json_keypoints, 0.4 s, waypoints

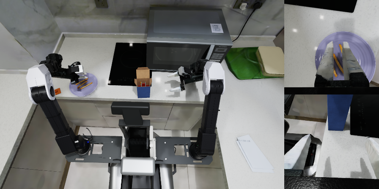R 369 -173 128, -6 94 -35, 100 6 0, 97. L 401 359 136, 42 -52 -74, -91 -22 -36, 17. Camera -147 -36 888, 49 3 -87, 4 -100 -2
{"right": {"points": [376.4, -285.5, 169.3, 311.1, -176.9, 127.4, 427.7, -169.5, 127.8]}, "left": {"points": [350.6, 422.3, 225.4, 384.2, 355.4, 129.8, 417.4, 363.3, 143.0]}}

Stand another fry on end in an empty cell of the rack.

{"right": {"points": [374.6, -285.3, 169.1, 310.2, -176.1, 126.7, 427.9, -170.0, 127.4]}, "left": {"points": [354.5, 465.4, 201.3, 390.1, 391.5, 111.7, 422.8, 405.6, 120.7]}}
